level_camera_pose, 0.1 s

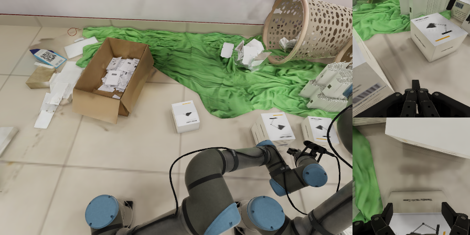R 868 953 519, -21 98 2, -11 0 -99, 88. L 606 961 393, 37 71 60, 85 0 -52, 0. Camera 1048, 0 85 53, 100 0 0
R717738380479598502489500401088 L652740348537571560585500448000

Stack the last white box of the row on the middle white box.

R717739380479598503489500401087 L652741349537571560585500448000
